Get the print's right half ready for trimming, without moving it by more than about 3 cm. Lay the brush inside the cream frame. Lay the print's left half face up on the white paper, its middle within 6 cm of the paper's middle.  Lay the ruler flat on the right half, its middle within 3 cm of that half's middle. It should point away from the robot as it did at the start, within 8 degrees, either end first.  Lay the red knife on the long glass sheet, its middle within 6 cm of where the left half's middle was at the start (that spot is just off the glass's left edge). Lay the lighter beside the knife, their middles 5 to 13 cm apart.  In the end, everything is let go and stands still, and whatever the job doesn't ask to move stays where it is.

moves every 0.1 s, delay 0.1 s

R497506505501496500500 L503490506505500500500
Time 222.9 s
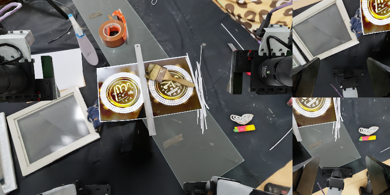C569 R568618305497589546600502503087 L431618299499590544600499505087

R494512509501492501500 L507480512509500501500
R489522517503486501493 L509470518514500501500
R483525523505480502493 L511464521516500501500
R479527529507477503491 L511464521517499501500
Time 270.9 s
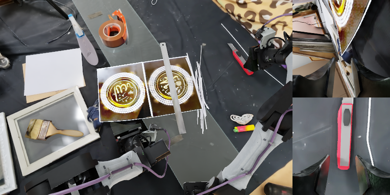C569 R614682363472578556590501543049 L470680292460539583507591460029

hold
L499503502
L498505504
L497509506
L497513508
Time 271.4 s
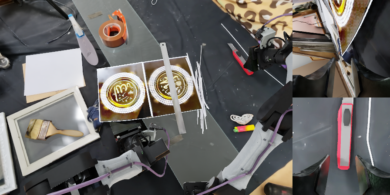C569 R614682363472578556590501543049 L469680293459539582506591460029

L497515511
L498516513
L499512515500501497500
L501508516501502497500
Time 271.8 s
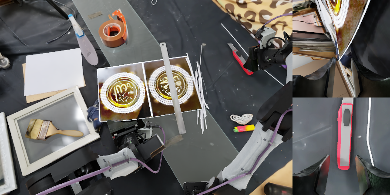C569 R614682363472578556590501543049 L466683295457539581505591459029

L503506514501502496500
L503505513501502497500
L504505512500502497500
L503505510500502497500
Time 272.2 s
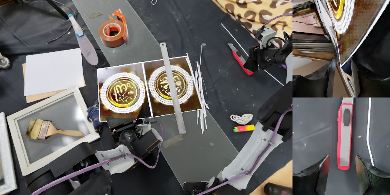C569 R614682363472578556590501543049 L465684299457539581505591459029

L503505506500502497500
L504505503501502497500
L504503502501503501500
L504500501500504505500
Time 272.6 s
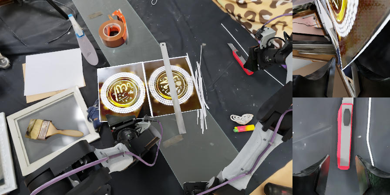C569 R614682363472578556590501543049 L464684301458540582505591459029

L503498501500505509500
L503495501501506511500
L502496501502504508500
L503497501503503505500
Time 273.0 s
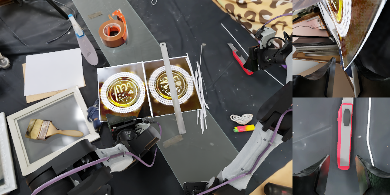C569 R614682363472578556590501543049 L464683301458539582496590456029

L504497501503502501471
L503498500503501500471
L503499499503501500486
L503500499503501499500
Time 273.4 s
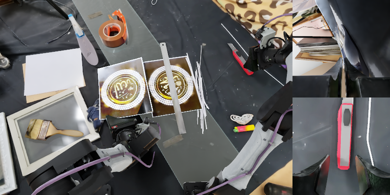C569 R614682363472578556590501543049 L464683301458537583492589456004

L503501499
L503501500
L503501500
L502501500
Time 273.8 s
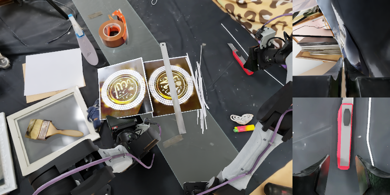C569 R614682363472578556590501543049 L464682301458535584492591458003

L501502500
hold
hold
hold
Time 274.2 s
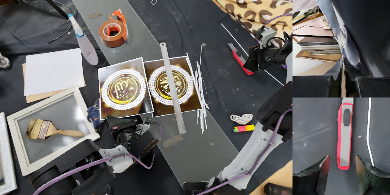C569 R614682363472578556590501543049 L465682301458534584492591459003

hold
L500497500500500501498
L500492500501501503498
L500484500504501505498
L500476499506501506498
L502468498508500504498
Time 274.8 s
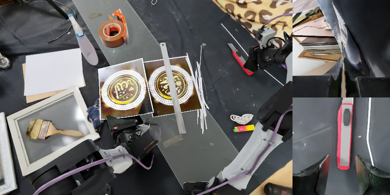C569 R614682363472578556590501543049 L465682301458533585489591459003

L503462497509499504498
L504458494508499503498
L504456492507498503498
L505451491506497503498
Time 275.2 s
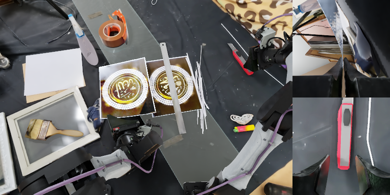C569 R614682363472578556590501543049 L467674300460528587484592463002

L505447491506496501498
L501444491506496501498
L496443490505495502498
L492443491504496503498
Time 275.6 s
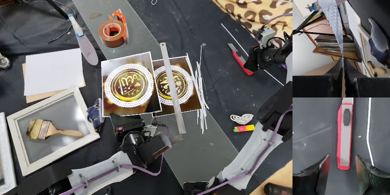C569 R614682363472578556590501543049 L471662298461526588485593466002

L492441493504496503498
L491441493504497503498
L492439493504497502498
L493439493504497502498
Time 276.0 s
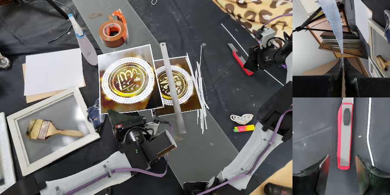C569 R614682363472578556590501543049 L472648297460525588485593466002

L492438493504497502498
L491438493504497503498
L489438493504497503498
L488438493504498502498
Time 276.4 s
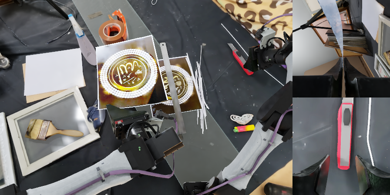C569 R614682363472578556590501543049 L474634297459526587485593466002

L487438493504498502498
L478441497504497502498
L469444501504496502498
L459454506504495503498
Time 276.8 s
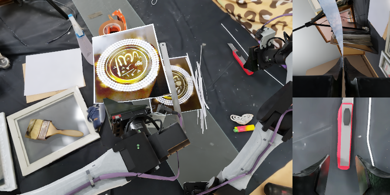C569 R614682363472578556590501543049 L474621296459526588486593466002

L453460511504494503498
L454470515504494501498
L457480517503495501498
L461485520502496500498
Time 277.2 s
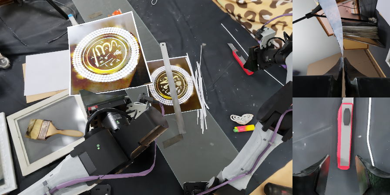C569 R614682363472578556590501543049 L459612299452523585485593466002

L462487521502497499498
L462486522503497498498
L462486521504498497498
L462486521505499497498
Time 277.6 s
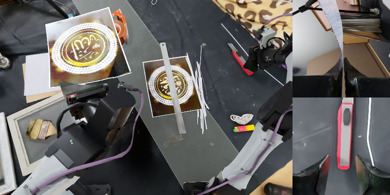C569 R614682363472578556590501543049 L446612305445524580485591462002

L463485521506499496498
L463484521507499496498
L463484521507500496498
L463485521507500497498
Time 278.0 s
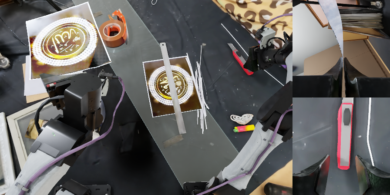C569 R614682363472578556590501543049 L432612310440525576488591461002

L464487522506500498498
L465488524506500498498
L465488525506500498498
L465485525507500498498
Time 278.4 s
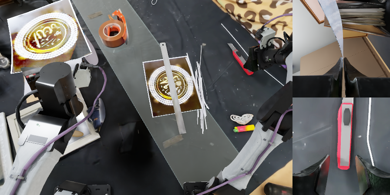C569 R614682363472578556590501543049 L418614315437526573490591459002

L464480524509500498498
L464475525511500499498
L463473525512499499498
L464477524512499499498
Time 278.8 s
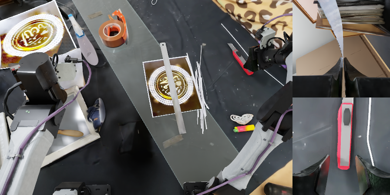C569 R614682363472578556590501543049 L405617321434530569493589455002

L465482523512499500498
L471491520512500500498
L476498518512500501498
L485507513512501501498
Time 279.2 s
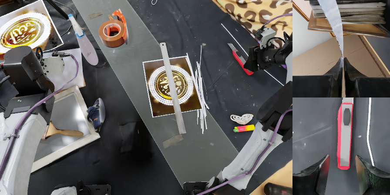C569 R614682363472578556590501543049 L394622326431530566496589455002

L491517507511501501498
L495522504510501501498
L496519504511501501498
L495517505512501501498
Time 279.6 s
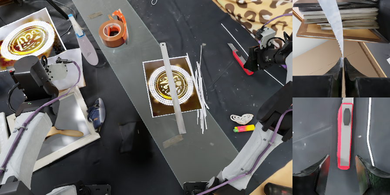C569 R614682363472578556590501543049 L393635327432531566496589455002

L495516505513500502498
L495517505513500502498
L494517505513500502498
L494515506513500501498
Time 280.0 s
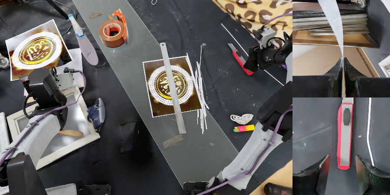C569 R614682363472578556590501543049 L393650327432531566496589455002

L494514506513500501498
L494515506513500501498
L494517505513500500498
L494518506512499499498
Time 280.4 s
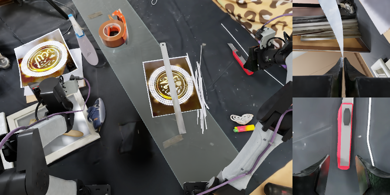C569 R614682363472578556590501543049 L393664327432531566496589454002

L494514506512499498498
L494503506513499498498
L494501505512499496498
L494500505512498495498
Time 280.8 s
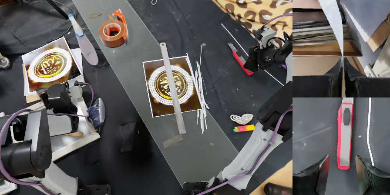C569 R614682363472578556590501543049 L393674327432532566497589454002

L494503505510498494498
L494503505509498494498
L494501505508498494498
L494503505506499494498
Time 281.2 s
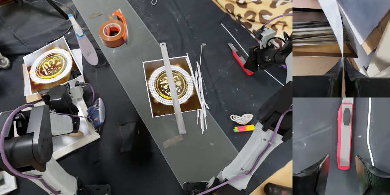C569 R614682363472578556590501543049 L393677327433532566500590456002

L495505505504499494498
L495507505503499493498
L495505505502499494498
L495508504501499493498
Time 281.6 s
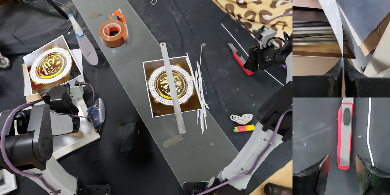C569 R614682363472578556590501543049 L393678327433533567503591459002

L495510504499499493498
L495510504499500493498
L496509503499500494498
L496509502498500495498
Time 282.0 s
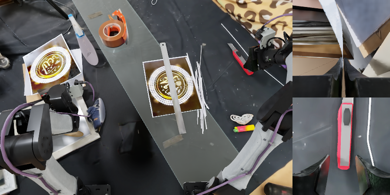C569 R614682363472578556590501543049 L392679328433533566506592460002

L497509502498500496498
L496508502498500496498
L496508502498500496498
L497508501498500496514
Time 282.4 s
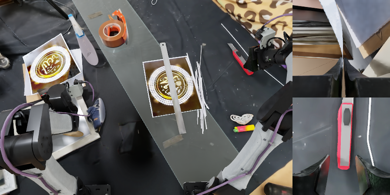C569 R614682363472578556590501543049 L392679328433534566507592461002

L499508500497501497514
L500504500499500499512
hold
L500498501
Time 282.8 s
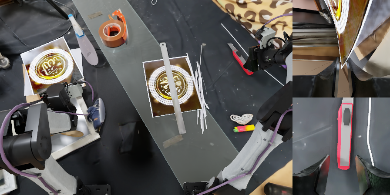C569 R614682363472578556590501543049 L391681328435538566511591459015

L500498501
L500498500
L500498500
hold
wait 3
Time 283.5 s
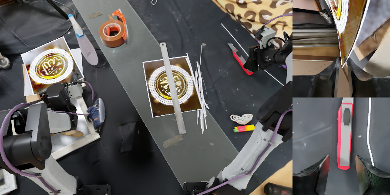C569 R614682363472578556590501543049 L391681328435538566511591459016

R500503503 L504498495
R500507506500501500500 L508498491
R498512510 L513496483
R499517514500502499500 L519495476
